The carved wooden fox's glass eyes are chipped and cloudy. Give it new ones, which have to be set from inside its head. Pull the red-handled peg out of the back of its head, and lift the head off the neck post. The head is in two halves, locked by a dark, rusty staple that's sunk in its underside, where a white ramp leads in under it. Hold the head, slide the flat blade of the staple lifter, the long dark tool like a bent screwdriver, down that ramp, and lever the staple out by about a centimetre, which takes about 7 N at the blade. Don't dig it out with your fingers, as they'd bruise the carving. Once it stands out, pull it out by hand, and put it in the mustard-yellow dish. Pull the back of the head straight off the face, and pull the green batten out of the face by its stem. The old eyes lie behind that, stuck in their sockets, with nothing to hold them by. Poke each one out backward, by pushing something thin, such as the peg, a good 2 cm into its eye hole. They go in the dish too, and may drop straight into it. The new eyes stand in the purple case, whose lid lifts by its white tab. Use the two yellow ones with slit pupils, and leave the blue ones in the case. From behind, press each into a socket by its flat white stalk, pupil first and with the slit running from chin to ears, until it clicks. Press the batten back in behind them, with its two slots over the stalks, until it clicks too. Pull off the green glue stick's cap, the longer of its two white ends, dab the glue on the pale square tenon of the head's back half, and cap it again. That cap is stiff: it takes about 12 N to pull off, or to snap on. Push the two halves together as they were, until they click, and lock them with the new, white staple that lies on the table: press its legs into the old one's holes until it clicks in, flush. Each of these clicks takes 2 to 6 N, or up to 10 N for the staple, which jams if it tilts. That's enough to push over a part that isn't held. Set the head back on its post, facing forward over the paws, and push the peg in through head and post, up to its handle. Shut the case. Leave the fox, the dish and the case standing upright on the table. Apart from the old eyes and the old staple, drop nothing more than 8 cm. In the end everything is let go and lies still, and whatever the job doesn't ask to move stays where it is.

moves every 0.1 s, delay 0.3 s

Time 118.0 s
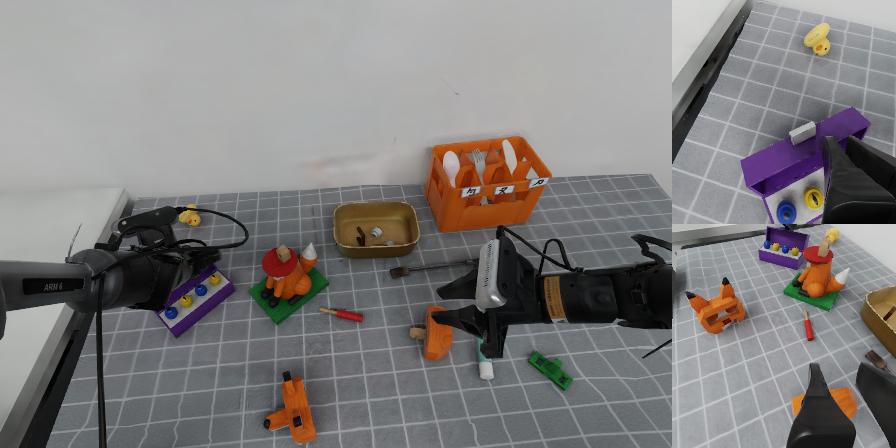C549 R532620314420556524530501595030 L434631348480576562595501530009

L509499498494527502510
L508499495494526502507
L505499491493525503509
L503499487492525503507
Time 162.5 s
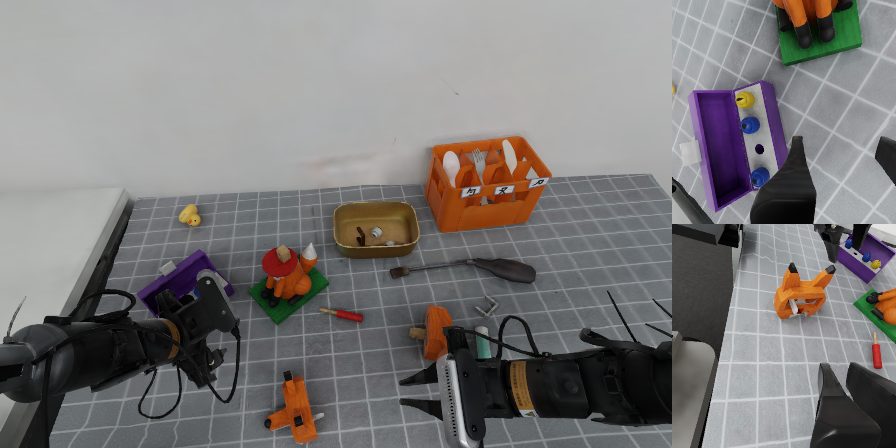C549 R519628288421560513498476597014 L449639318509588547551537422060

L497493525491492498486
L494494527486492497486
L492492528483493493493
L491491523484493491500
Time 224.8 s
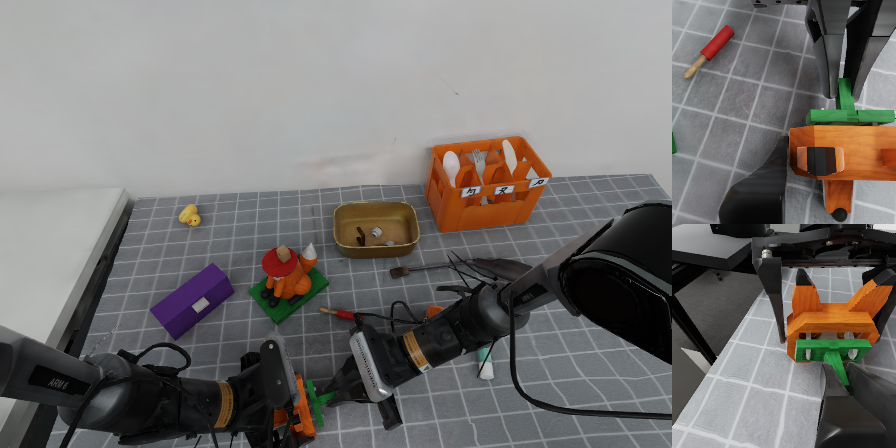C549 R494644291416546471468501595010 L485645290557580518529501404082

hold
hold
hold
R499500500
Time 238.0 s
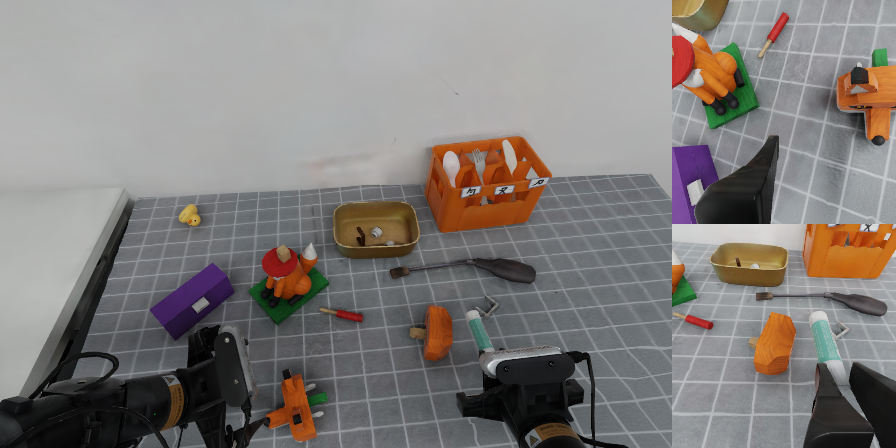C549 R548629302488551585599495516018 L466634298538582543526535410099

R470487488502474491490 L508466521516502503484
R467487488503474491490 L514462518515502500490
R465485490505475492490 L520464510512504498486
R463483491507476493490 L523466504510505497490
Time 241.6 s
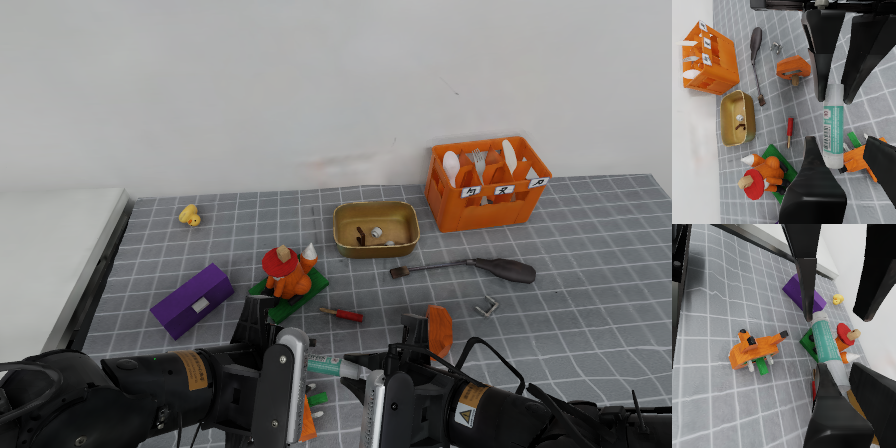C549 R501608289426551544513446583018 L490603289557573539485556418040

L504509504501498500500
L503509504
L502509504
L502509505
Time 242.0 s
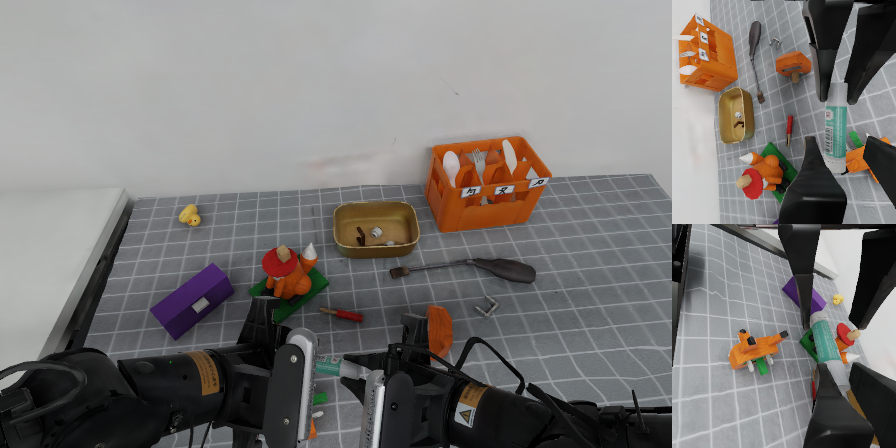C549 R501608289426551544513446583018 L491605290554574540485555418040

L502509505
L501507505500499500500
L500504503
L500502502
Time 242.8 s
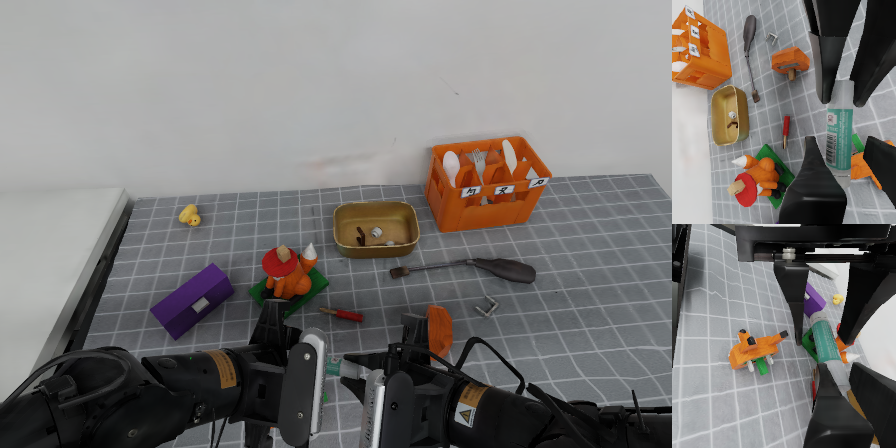C549 R501608289426551545513446583018 L492609292553575539485554417040

L499501500501500500476
L500501499501500500482
L500500500500500500482
L499500500500500500482
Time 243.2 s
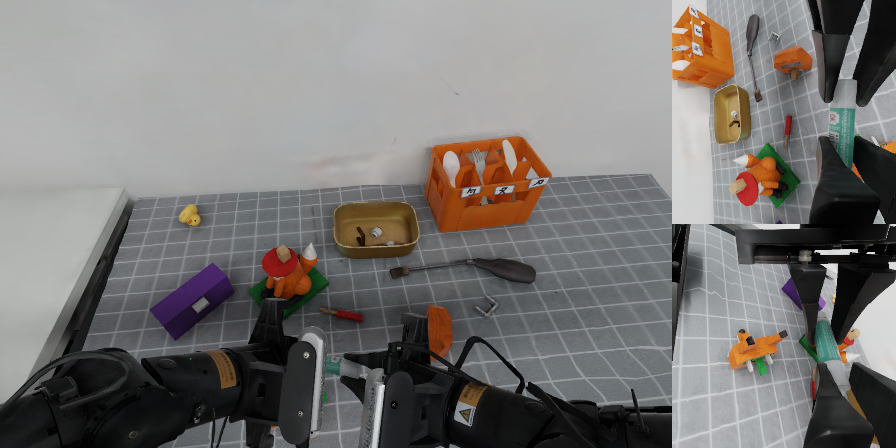C549 R501608290427551545513446583018 L492609292553574540486555417019

hold
hold
hold
hold
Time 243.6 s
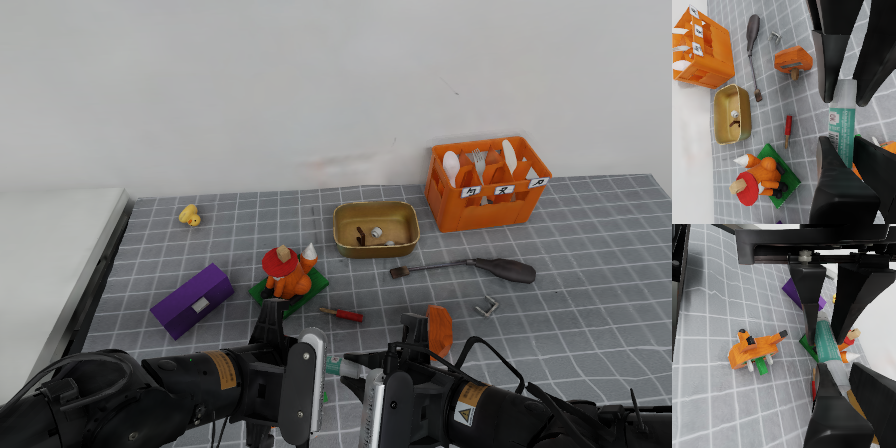C549 R501608290427551545513446583018 L492610292553574540486555418019

R503500498 L497501500
R506499497500501498490 L494501500
R507499497 L493501500
R510500496499501497490 L490502501
R512502495498502497490 L487504502
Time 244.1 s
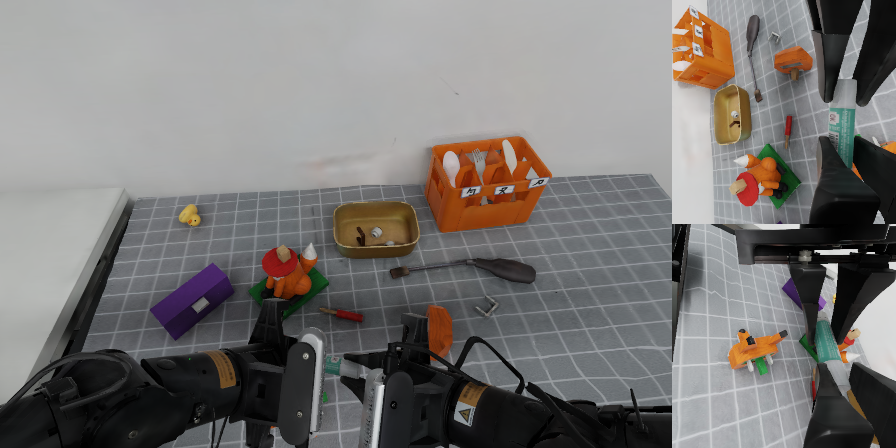C549 R501608290427551545513446583018 L492609292554574540486555418019

R512503495498501497490 L486506502
R511505495498501498490 L488507501498498503490
R505502497 L496502498
R503502498
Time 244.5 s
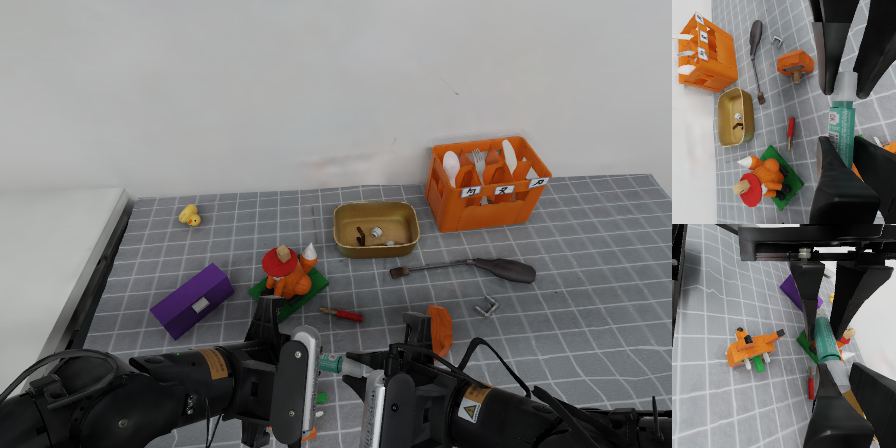C549 R503606289429552546513445583018 L491609293555573541486556418019

R503501498
R503501498
R502500499
hold
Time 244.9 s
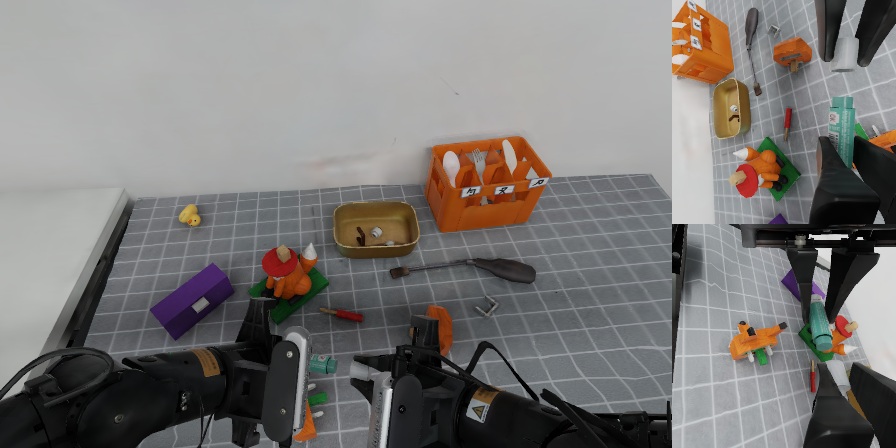C549 R504607289430554546513446583018 L488610293553575540486555418019

hold
hold
hold
hold
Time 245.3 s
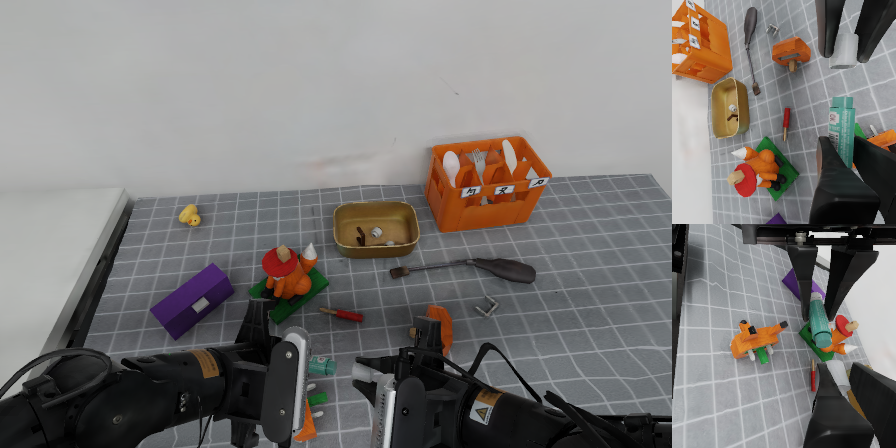C549 R504607288429554546513446583018 L488610293553575540486554417019

R514505501499501500490 L496500506499500501490
R528510503499502500490 L491502510498500502490
R530512503499503500490 L490504510498501502490
R529517507498503501490 L499508511495502504490
R528521512498504501490 L508510513492502505490
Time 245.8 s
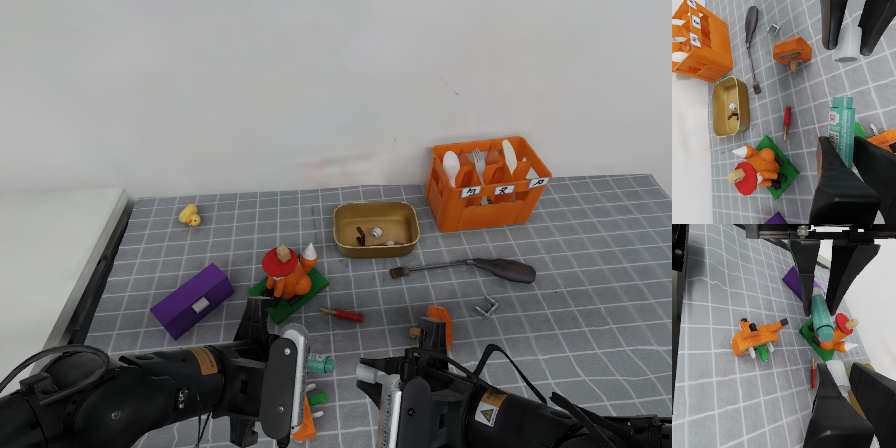C549 R507608288430554546514447583018 L487610294552575540486554417019

R519515510499503502490 L508507511493501504490
R517514511499503502490 L509510511493500504490
R519517514498504502490 L512512512492501505490
R526522517496505501490 L515514515491501506490
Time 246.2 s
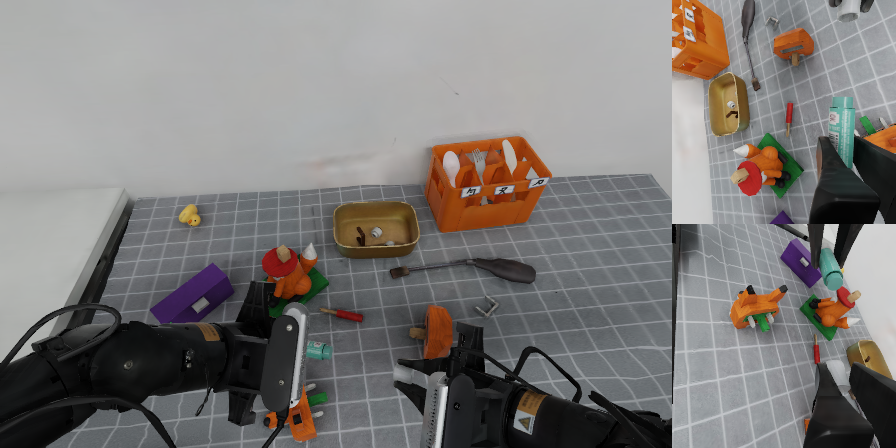C549 R518614290432556548517449584018 L487611298550579536483550415019

R528523516495504501490 L517515516490501507490
R529522515495503502490 L517516515490501507490
R529521513494503502490 L517517514490501506490
R528519512492502503490 L516517514490502506490
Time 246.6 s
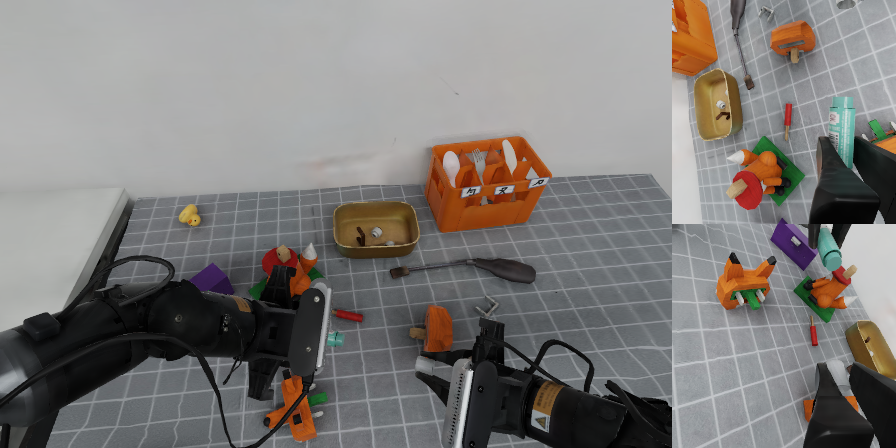C549 R526620295434556550523452585018 L491614303546584529480541411019

R528519511491501503490 L516518514490502506490
R527519511489500503490 L517519514490502507490
R527519510488499503490 L518521514489501507490
R526519513486498505490 L520523515489501508490
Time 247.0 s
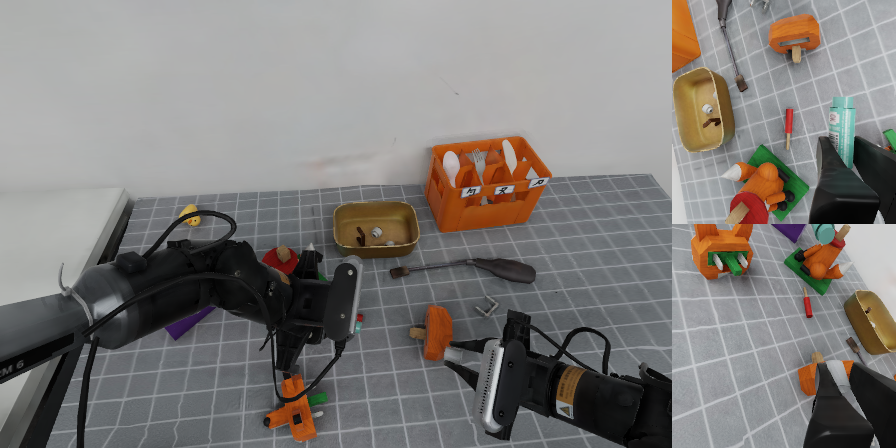C549 R538627301436559550530459586018 L498618310540590519477530407019

R525518518485497507490 L522525516488501509490
R514516519484495509490 L525526515488501509490
R504515517485494510490 L524525512489501508490
R498511513487494509490 L519520508491501507490
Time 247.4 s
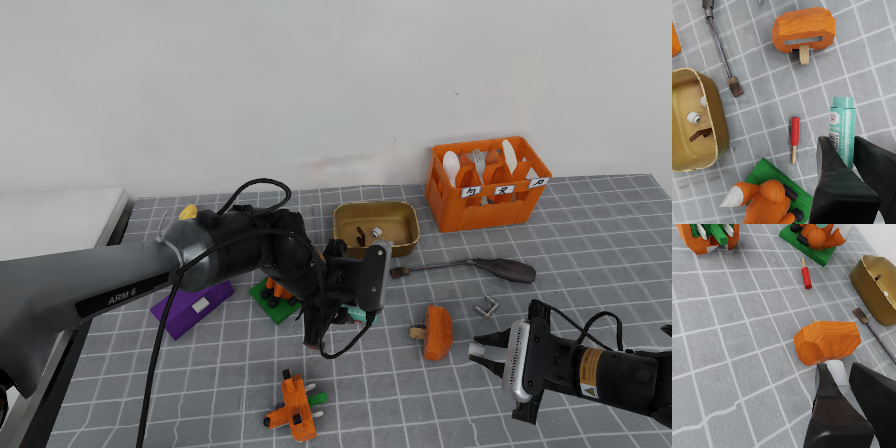C549 R547633305435563543532472590018 L504623316534594511475520405019

R494512509490496508490 L513520504494501505490
R492513506493497506490 L509520501495501504490
R492514504495497505490 L507519499496501503490
R493511505496497504490 L505517498497501503490
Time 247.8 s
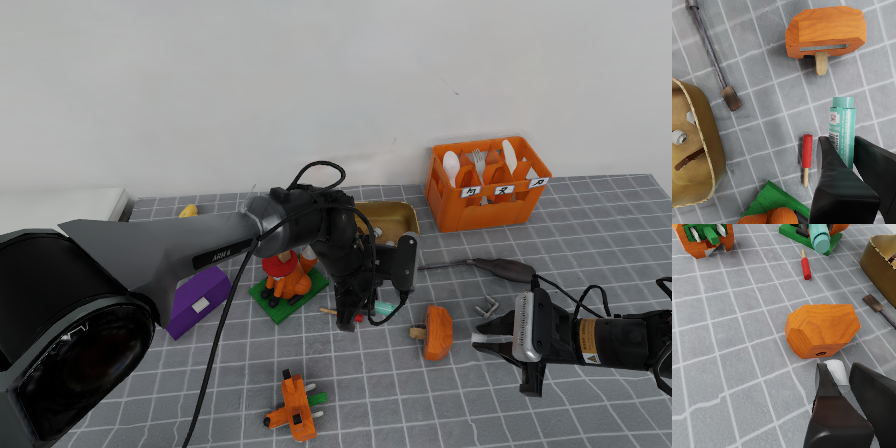C549 R550638310428563529529489595018 L511630322526596501474508404019

R494509505498497504490 L504514498497501502490
R494508504498498503490 L504512498498501502490
R493507503498498503490 L504512498
R494507503498498503490 L504512498498501502490
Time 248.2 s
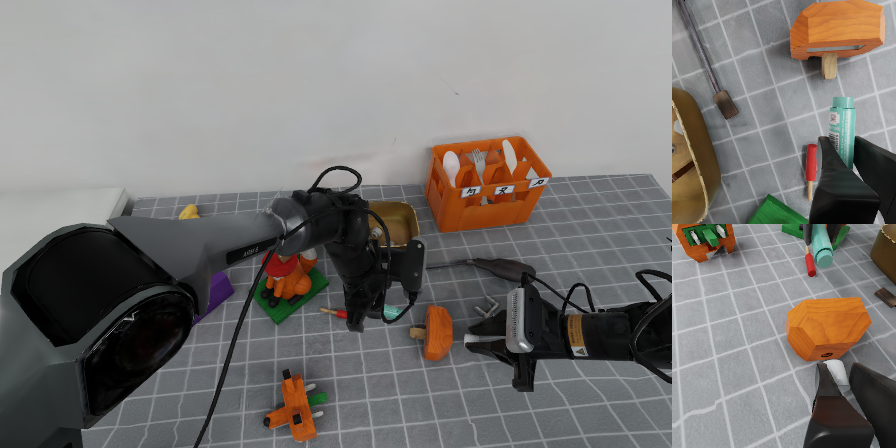C549 R548642312425561524528497596018 L513635323524597498474504404019

R494507504498497503490 L505512498498501502490
R495505503499498503490 L503509499
R496503502 L502507497
R496501499 L501505496
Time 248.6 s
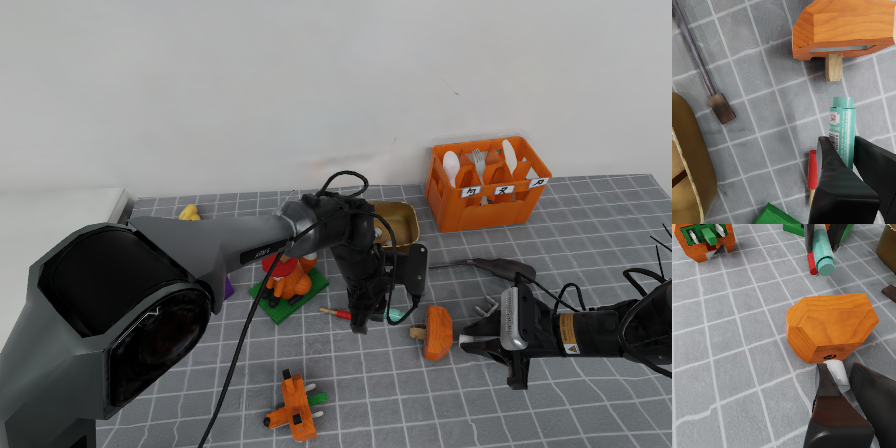C549 R547644313423560522527499596018 L514638323522597497474503403019

R497500500 L500504496
R497500500 L500504496
R497500500 L500504496
R498500500 L500504497
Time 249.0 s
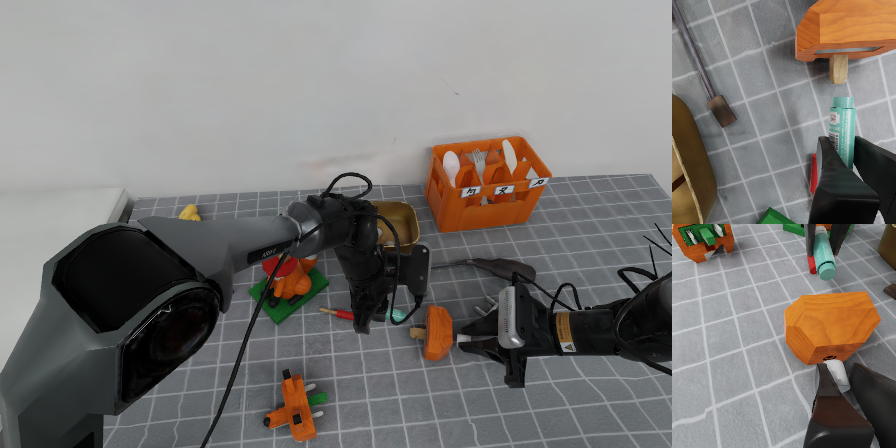C549 R547645313423560521527501596018 L515639323522598497474503403019

L500502498
hold
hold
hold
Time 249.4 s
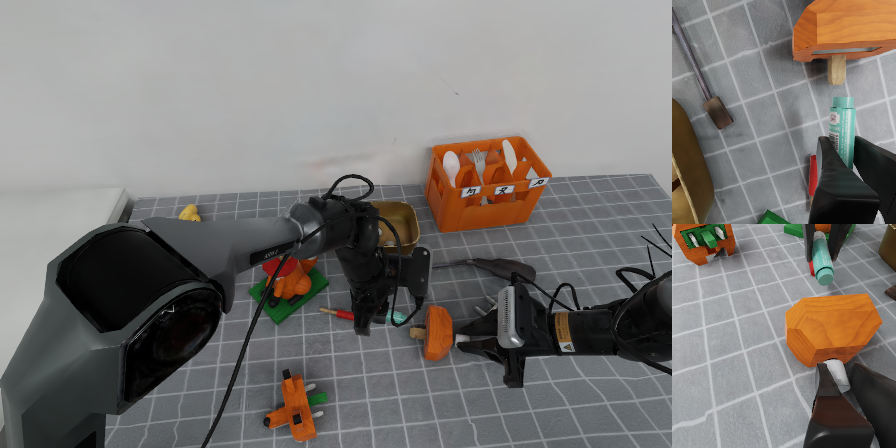C549 R546645313422559521526501597018 L515639323521598496474502404019

hold
L505501498500498500490
L509502496500496500490
L512503495500494500490
L512502496500493499490
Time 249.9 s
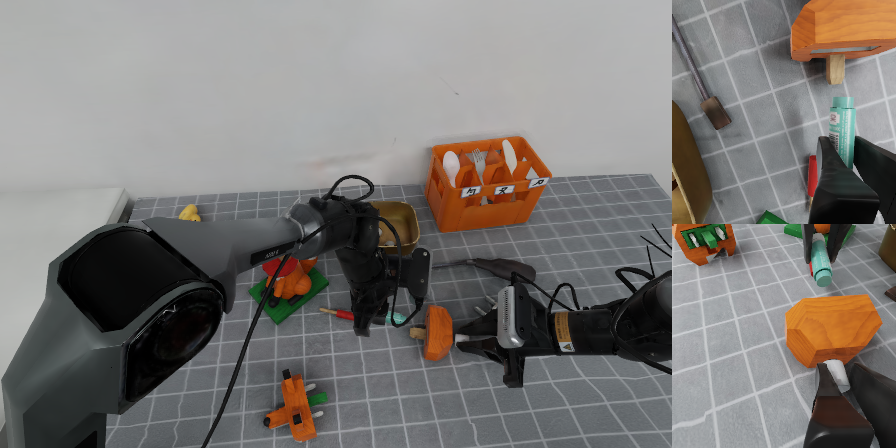C549 R546645313422559521526501597018 L515640322521598496473501404019

L510501498500494499490
L507502501501496499490
L505504502501498499490
L503506503
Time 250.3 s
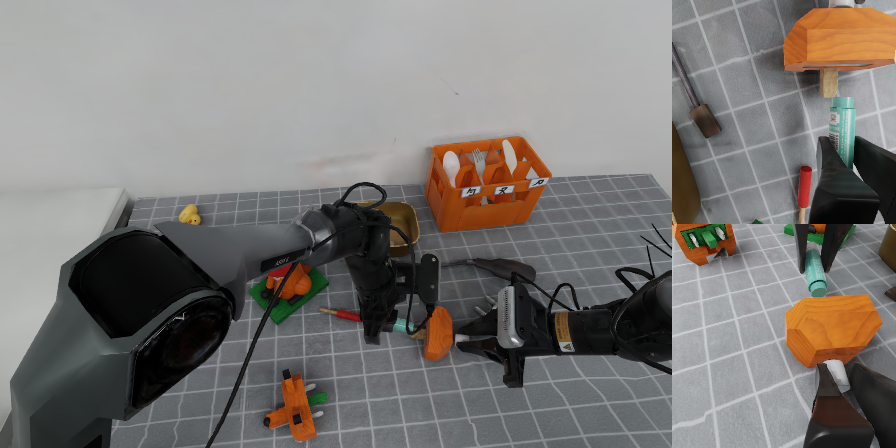C549 R546645313422559521526501597018 L518640319520598495478499403019

L502506504
L502506504
L502506503
L502505503
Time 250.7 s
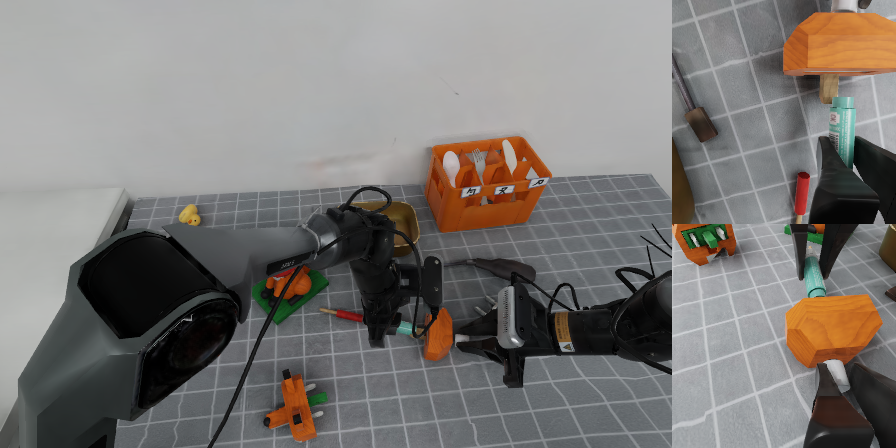C549 R546645313422559520526501597018 L519642319520598495479499402019

L501503502
L501502501
L501502501
L501502501
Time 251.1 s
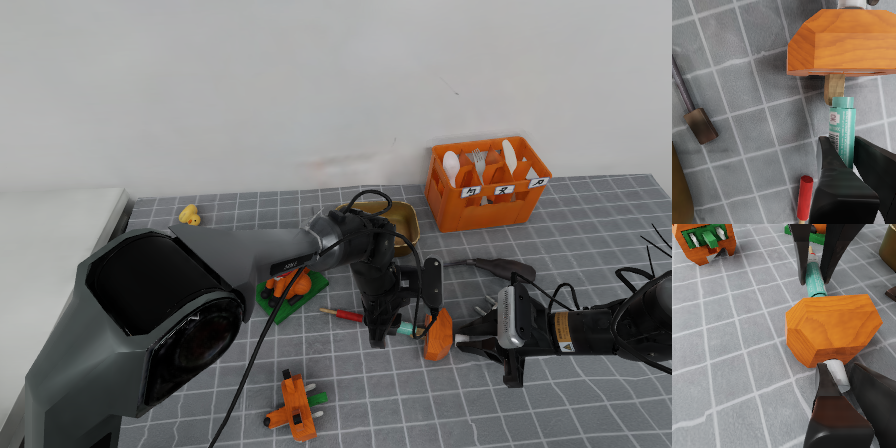C549 R546645313422559520526501597018 L519643320520598495479499402019

L501502501
L501502501
hold
hold
hold
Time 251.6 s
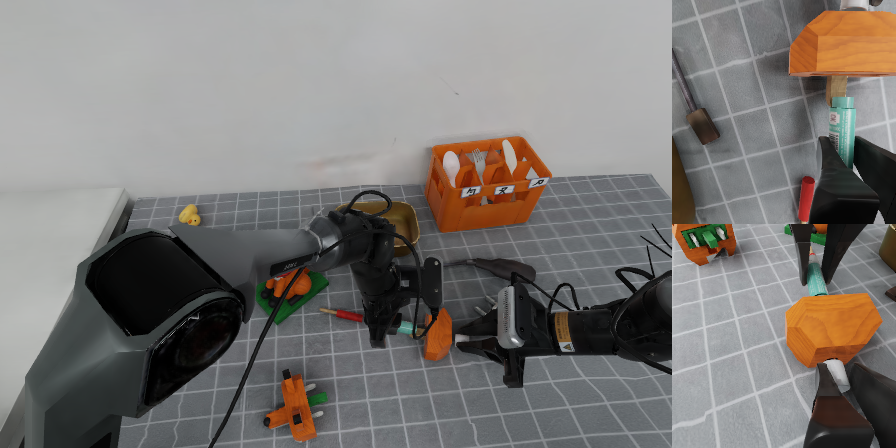C549 R546645313422559520526501597018 L519643320520598496480500402019

hold
R499500501500499500490 L495496501
R498500501500498500490 L492491502
R498501502499497500490 L485493503
R497501501 L480495504500499500490
R498500501 L484496505
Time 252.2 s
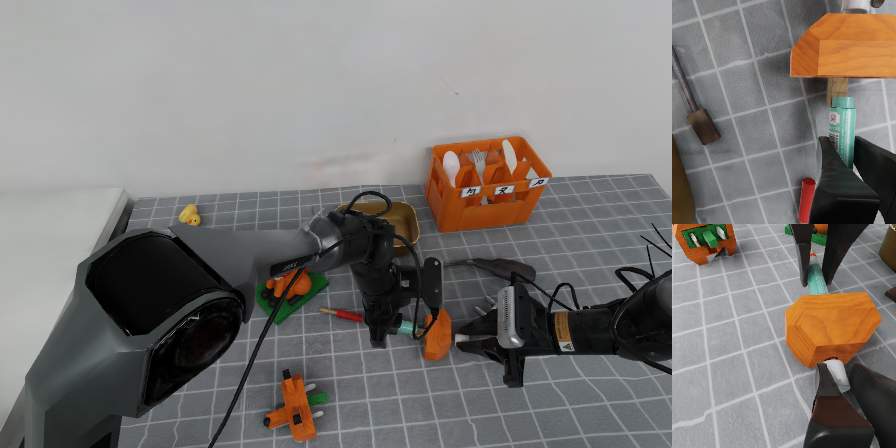C549 R546645313422559520525500597018 L520643320521598496480500402019

R498500501499499500490 L492499504
R498500501499498500490 L498500504
R498501502 L501502503
R498501501499498500490 L503504501
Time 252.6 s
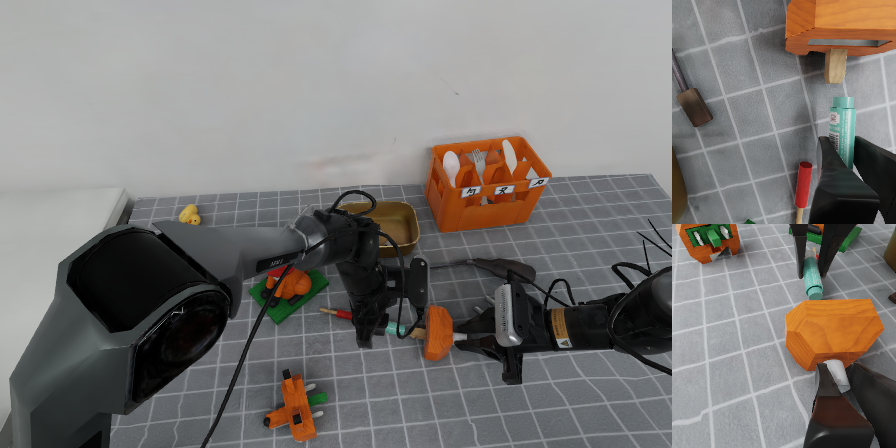C549 R545645314421559518522500598018 L514644320520598495480499402019

R498501502499498500490 L505503501
R498500502499498500490 L506502500500500499490
R498500501 L508500500
L510498500
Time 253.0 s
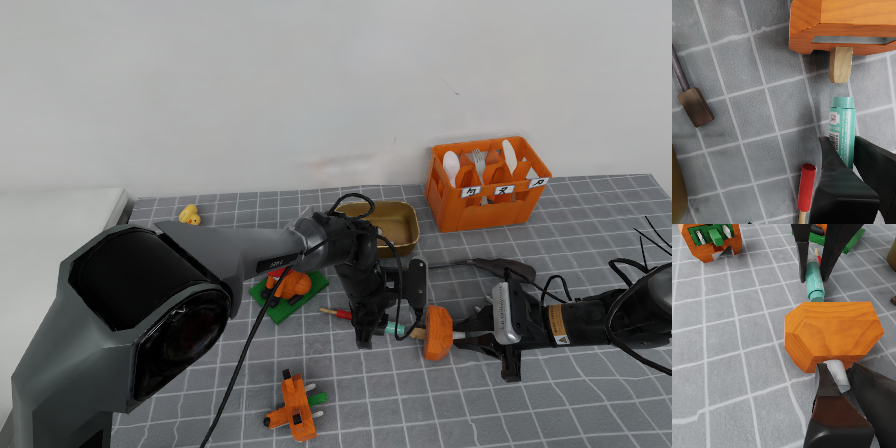C549 R545645314421559516519500598018 L515645320521598496481500402019

L511497501501500498490
L512496501
L509495502
L507495503
